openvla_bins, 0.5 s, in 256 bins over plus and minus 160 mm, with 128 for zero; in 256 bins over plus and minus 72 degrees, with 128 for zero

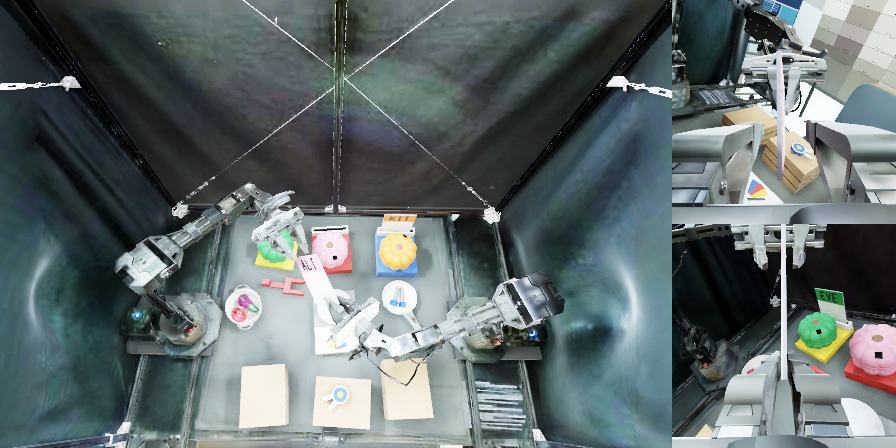R -19 193 944, -71 -39 59, 71 -39 59, 4. L -94 77 949, 65 72 -27, -70 41 -58, 31. Camera 1244, 1 -44 -90

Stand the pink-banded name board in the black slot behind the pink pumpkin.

128 128 128 128 128 128 0 138 137 127 127 128 127 120
